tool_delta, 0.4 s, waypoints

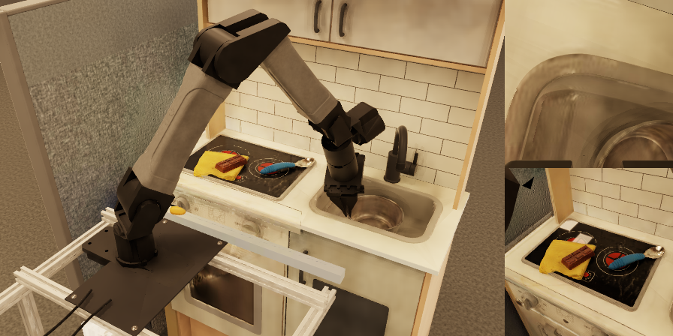R 200 632 874, 28 89 37, 94 -17 -31, 5. Camera 668, 0 51 86, 100 0 0

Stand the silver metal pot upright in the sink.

R500501500500500500520
